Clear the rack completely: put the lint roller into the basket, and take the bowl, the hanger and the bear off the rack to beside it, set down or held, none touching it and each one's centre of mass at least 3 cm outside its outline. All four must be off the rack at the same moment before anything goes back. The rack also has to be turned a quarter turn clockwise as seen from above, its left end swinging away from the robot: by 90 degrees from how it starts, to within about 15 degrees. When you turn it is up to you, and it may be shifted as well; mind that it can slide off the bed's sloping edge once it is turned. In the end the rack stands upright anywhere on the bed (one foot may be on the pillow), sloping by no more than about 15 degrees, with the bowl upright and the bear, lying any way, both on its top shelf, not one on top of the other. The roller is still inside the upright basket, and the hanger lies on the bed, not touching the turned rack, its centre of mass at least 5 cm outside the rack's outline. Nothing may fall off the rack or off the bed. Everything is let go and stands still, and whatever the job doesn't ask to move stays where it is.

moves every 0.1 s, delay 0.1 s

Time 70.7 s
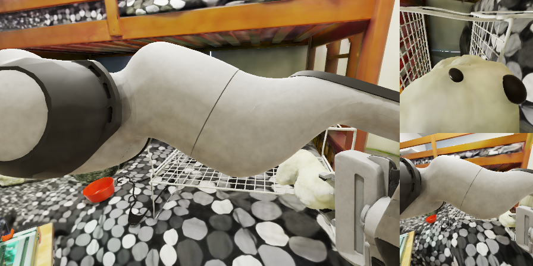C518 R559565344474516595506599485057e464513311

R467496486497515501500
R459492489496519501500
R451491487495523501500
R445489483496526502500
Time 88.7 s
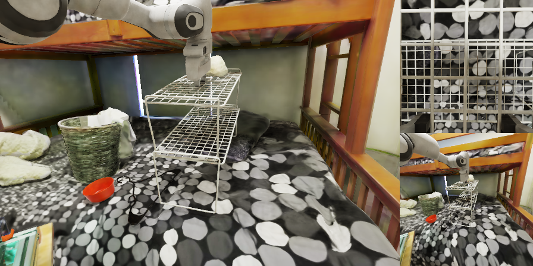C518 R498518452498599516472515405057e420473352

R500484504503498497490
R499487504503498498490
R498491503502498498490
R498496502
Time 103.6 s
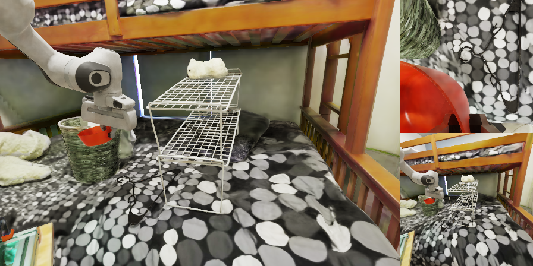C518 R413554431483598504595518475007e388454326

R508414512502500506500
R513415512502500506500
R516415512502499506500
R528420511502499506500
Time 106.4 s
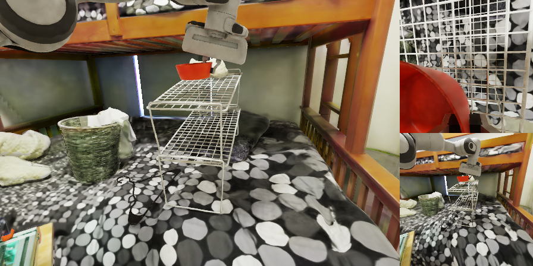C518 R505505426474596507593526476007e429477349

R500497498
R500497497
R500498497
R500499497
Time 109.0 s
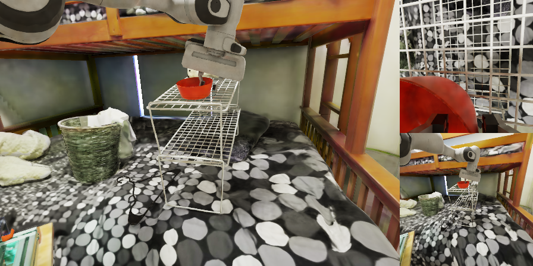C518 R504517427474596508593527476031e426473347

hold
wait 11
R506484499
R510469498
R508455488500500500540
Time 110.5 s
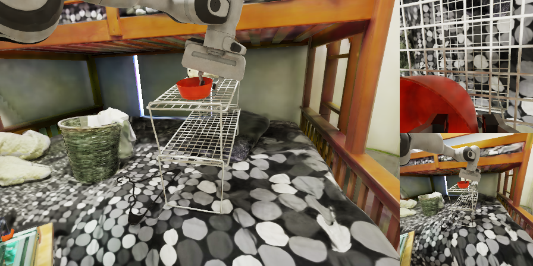C518 R504516426475596508593527476031e426472346

R505448479499500501540
R494453462499500501534
R483458448499500501512
R472462436
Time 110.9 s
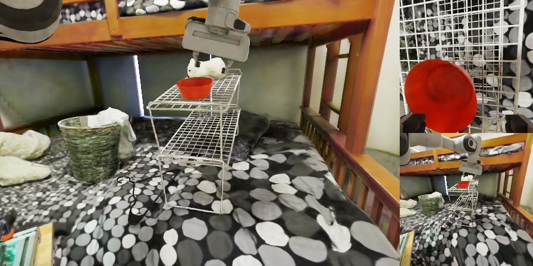C518 R506501420476597509594526476075e426471344

R462463427
R465475443499499503500
R472487462499499503500
R482499481499499503500
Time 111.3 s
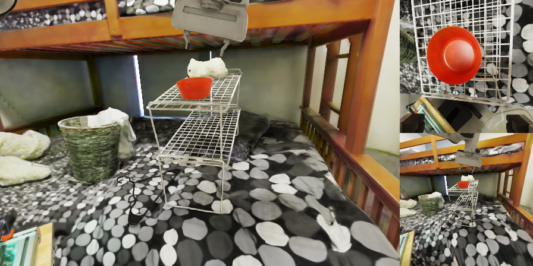C518 R499489402477597510594525475075e417462334

R489507492498498503500
R494509496498498502500
R495507497
R496503498
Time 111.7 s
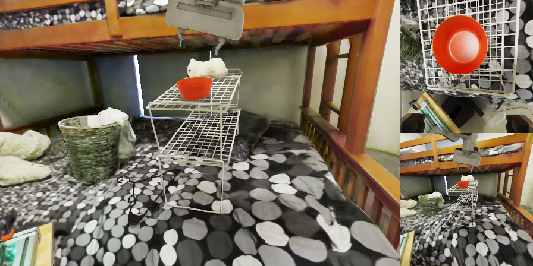C518 R497490401475596508593527475075e414460332

R497499499
R498497499
R498496499
R499496498
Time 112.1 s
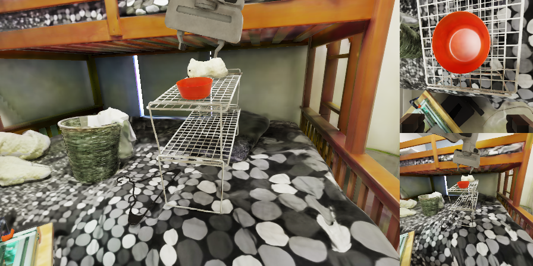C518 R497491401474596508593527476075e414460332

R499497498
R499499499
hold
hold
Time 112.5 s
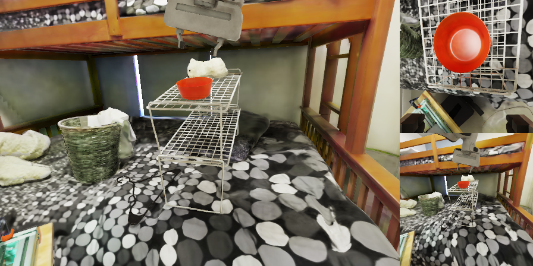C518 R496490400475596508593526476075e413460331

hold
hold
hold
hold
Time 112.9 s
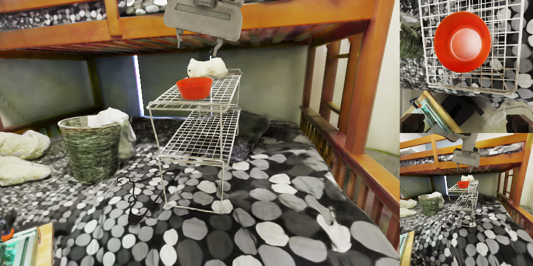C518 R496490400475596508593527476075e413460331

hold
hold
hold
hold
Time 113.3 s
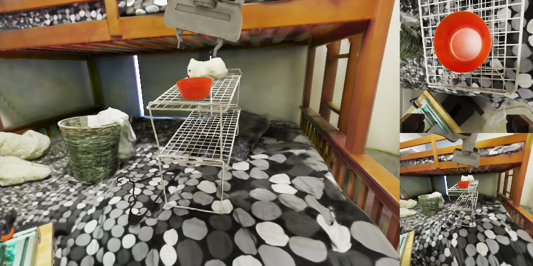C518 R496491400474596507593527476075e413460331

hold
hold
hold
hold
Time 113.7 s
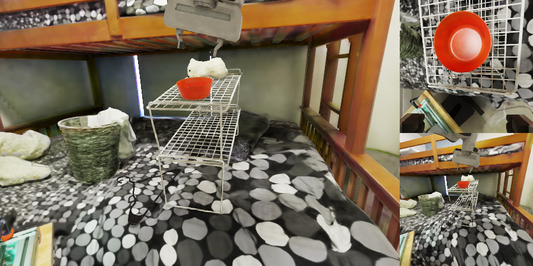C518 R496491400474596507593527476075e413460331

done
